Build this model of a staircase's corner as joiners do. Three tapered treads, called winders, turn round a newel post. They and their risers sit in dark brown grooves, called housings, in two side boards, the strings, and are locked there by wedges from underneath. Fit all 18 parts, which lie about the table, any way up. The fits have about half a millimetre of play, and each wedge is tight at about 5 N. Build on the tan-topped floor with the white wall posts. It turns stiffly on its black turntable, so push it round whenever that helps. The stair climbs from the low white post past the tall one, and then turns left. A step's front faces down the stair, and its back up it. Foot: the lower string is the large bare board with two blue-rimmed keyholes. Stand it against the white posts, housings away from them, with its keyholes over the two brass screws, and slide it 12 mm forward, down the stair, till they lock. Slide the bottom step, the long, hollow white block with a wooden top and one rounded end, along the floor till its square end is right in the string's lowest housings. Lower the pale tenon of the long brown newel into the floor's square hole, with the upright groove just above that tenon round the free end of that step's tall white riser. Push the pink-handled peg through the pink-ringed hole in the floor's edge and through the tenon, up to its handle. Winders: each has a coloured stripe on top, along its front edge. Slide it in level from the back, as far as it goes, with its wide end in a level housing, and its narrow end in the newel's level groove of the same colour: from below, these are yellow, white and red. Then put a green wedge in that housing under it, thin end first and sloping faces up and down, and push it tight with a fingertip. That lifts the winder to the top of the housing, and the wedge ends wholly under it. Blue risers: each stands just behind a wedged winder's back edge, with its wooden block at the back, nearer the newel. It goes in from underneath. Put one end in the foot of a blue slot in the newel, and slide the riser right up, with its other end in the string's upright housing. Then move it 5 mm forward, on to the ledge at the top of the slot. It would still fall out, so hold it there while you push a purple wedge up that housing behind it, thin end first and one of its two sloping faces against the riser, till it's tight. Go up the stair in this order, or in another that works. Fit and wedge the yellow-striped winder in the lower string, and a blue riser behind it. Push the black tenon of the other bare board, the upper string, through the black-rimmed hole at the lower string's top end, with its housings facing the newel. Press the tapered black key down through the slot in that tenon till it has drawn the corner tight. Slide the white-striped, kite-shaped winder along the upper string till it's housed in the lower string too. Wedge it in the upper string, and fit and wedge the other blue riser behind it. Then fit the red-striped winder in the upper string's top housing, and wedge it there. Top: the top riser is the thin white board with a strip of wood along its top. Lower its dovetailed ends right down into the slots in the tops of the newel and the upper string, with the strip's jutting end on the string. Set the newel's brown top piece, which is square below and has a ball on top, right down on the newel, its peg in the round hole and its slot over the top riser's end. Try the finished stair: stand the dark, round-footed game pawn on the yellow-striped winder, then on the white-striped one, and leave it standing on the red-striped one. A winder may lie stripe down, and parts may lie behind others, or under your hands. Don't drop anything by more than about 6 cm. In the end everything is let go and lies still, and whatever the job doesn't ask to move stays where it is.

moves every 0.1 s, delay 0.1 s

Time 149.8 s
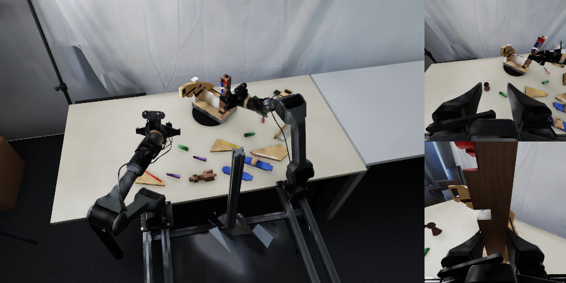C552 R513750517425524562563499577036 L449721444504547588600500496048

R499508500 L496515497495499504500
R499508499 L495515497494499504500
R499508499 L495516497494499504500
R499508499 L496516497494499504500
